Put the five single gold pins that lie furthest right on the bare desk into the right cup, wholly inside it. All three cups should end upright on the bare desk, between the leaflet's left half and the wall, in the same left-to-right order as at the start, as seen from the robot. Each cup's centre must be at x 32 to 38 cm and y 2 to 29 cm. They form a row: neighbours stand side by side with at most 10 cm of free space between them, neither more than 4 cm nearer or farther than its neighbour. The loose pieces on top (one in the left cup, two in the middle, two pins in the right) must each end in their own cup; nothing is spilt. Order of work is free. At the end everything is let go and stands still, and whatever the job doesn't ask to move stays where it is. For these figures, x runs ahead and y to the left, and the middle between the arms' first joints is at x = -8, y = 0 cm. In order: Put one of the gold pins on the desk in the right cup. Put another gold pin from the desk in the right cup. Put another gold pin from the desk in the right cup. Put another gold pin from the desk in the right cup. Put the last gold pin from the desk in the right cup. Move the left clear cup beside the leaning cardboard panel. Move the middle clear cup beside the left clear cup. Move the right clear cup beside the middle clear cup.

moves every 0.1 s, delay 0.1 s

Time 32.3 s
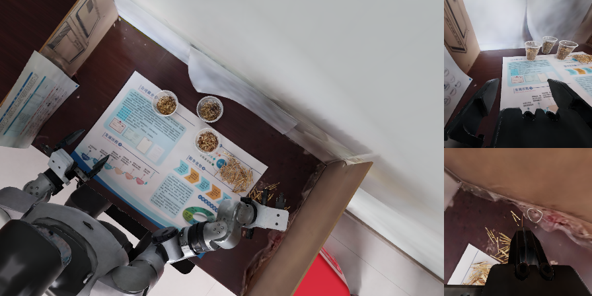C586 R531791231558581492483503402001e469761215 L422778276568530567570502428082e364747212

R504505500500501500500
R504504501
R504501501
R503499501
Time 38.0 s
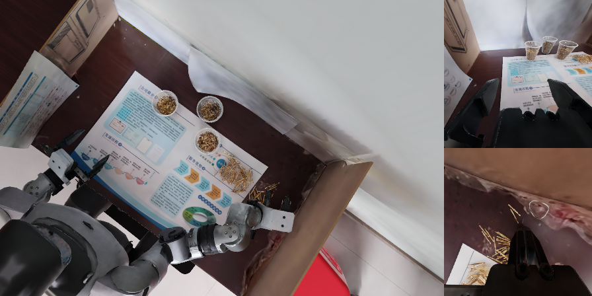C586 R530796232545589497482506402001e472760215 L422778276568530567570502428082e364747212

R499494500
R498483509
R499473519
R500477518503499499500
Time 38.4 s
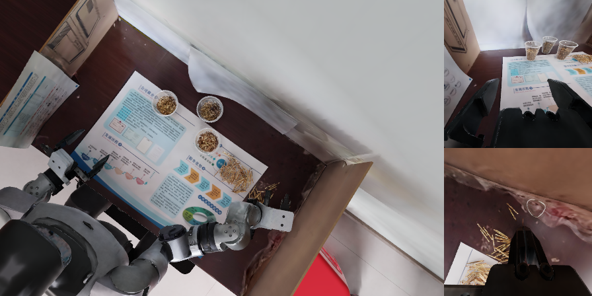C586 R529793233544590495482503402001e473759217 L422778276568530567570502428082e364747212

R501488508
R502495503
R502496504
R502496504
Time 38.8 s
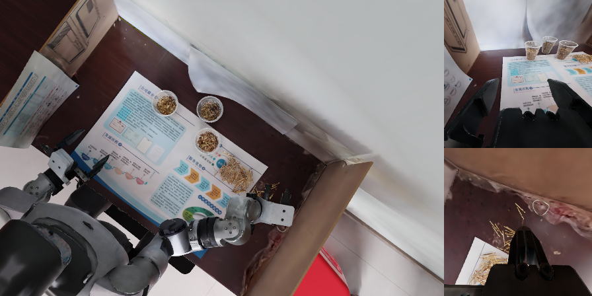C586 R529791235544590495482503402001e473757220 L422778276568530567570502428082e364747212

R502496504
R502496503
R502497503
R501498502
hold
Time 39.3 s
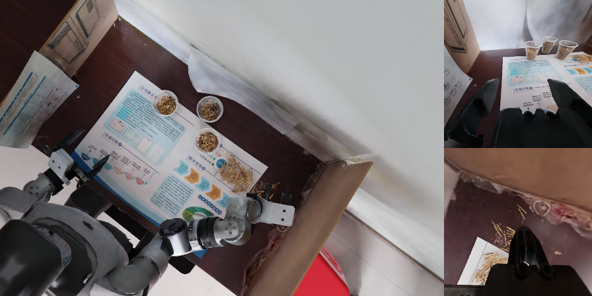C586 R529790235545589496482504402001e474757220 L422778276568530567570502428082e364747212

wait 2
R504493505500493500500
R508487510499487500500
R508485513499482500500
R505489514498480502500
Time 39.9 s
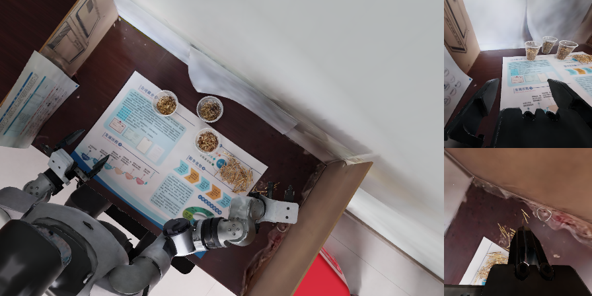C586 R532785237546589501493504400001e477754220 L422778276568530567570502428082e364747212

R503490515498479502500
R501490516498479502500
R498491516499479501500
R498490516499479501500
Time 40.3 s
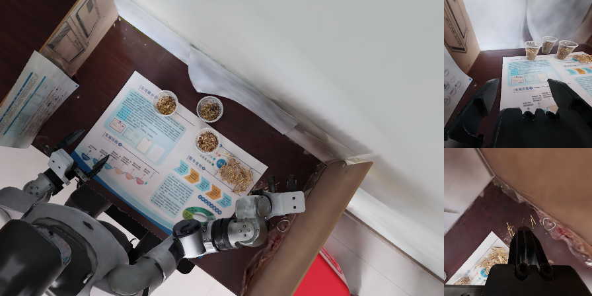C586 R534781242544589510517503401001e483750219 L422778276568530567570502428082e364747212

R496491517499479501500
R494491517498479501500
R489493519499479501500
R487494518499480501500
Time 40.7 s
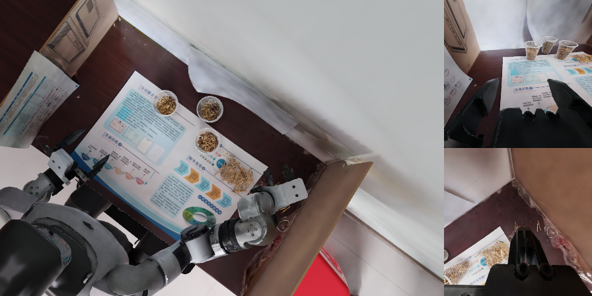C586 R534776248542589520540501408001e487746217 L422778276568530567570502428082e364747212

R485496517500480500500
R484497514500480500500
R482499514501480499500
R482498514502480498500
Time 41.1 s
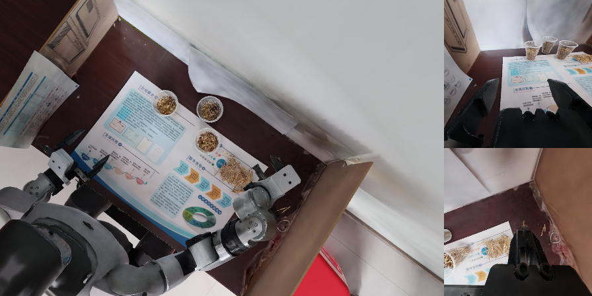C586 R529775253538588528560499420001e490744213 L422778276568530567570502428082e364747212

R481499514503481498500
R481498512503481497500
R474498516505485497500
R468497518506488495500
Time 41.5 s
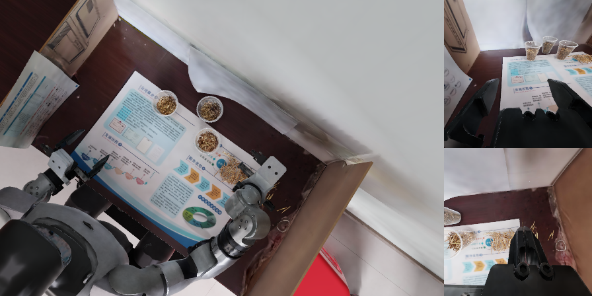C586 R522774258534586538577498436001e490745210 L422778276568530567570502428082e364747212

R474497516506493497500e495510493
R476495514507497496500e496508491
R474496515507501496500
R467497520509500498500
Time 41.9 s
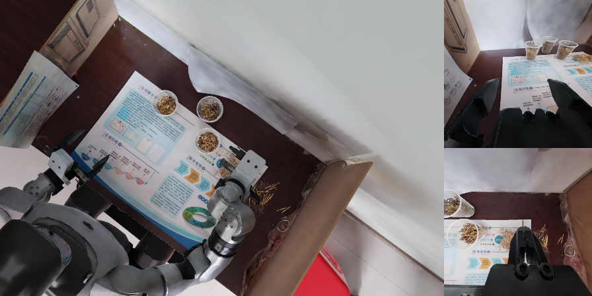C586 R511774264535581546582498442001e488749208 L422778276568530567570502428082e364747212

R470495519508502497500
R471495518508503496500e487512504
R472496517507502496500e487511504
R476499514506503496500
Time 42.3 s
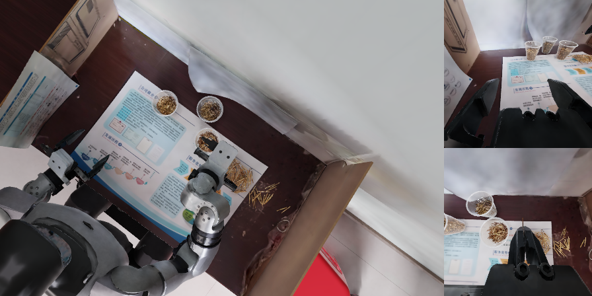C586 R499773271538575554582499443001e482754211 L422778276568530567570502428082e364747212

R479502513505503497500
R483504511505503497500
R488503508504503497500
R492502505503503498500
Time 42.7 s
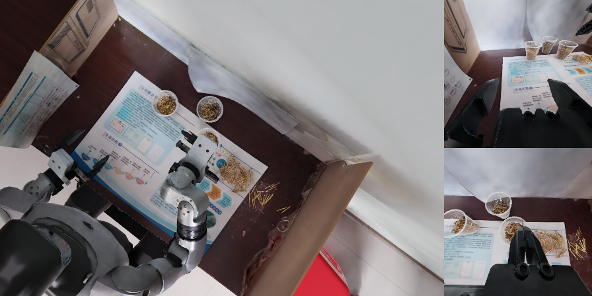C586 R491774276541571557582499443001e478757212 L422778276568530567570502428082e364747212

R496505504502503500500
R499508502
R500510501
R501510500
